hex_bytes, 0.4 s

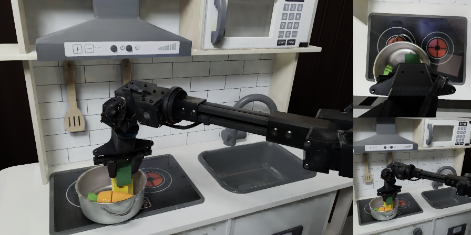R -84 276 437, -14 93 33, 91 0 41, 25. Camera 351, 2 38 93, 100 -4 0

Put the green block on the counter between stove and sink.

85B86271A8097D2821FFF
